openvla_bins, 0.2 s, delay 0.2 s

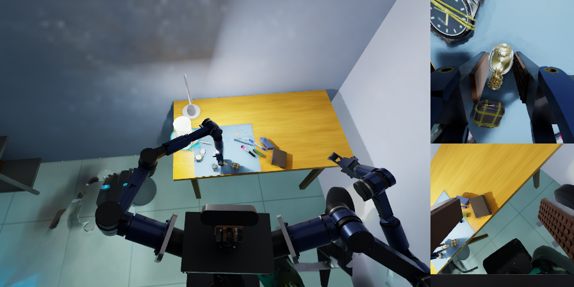R 563 93 1080, 3 -5 100, 74 68 2, 75. L 41 115 1447, 10 51 86, 7 -86 50, 26. Camera 1332, -2 -50 -87

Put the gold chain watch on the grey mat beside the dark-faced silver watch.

128 128 128 128 128 128 255 123 120 112 128 123 120 69
